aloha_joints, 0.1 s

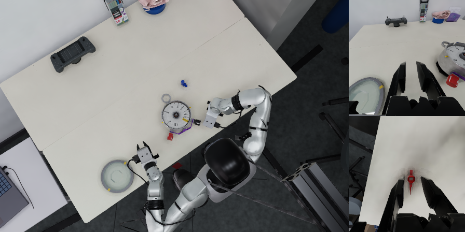R joints -100 -64 114 -25 19 30 46, 232 -147 26, 1 -1 -100, 86 51 0, 31. L joints 22 74 16 -45 -79 20 27, 272 209 136, 90 -14 -42, -15 -99 0, 20. Camera 76 163 1440, 17 -10 -98, -56 -83 -1
[0.386, 1.299, 0.282, -0.783, -1.381, 0.343, 0.463, 0.25, -1.752, -1.125, 1.996, -0.442, 0.325, 0.530, 0.798, 0.38]

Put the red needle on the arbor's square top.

[0.386, 1.299, 0.282, -0.783, -1.381, 0.343, 0.463, 0.24, -1.718, -1.109, 2.008, -0.420, 0.311, 0.525, 0.771, 0.36]
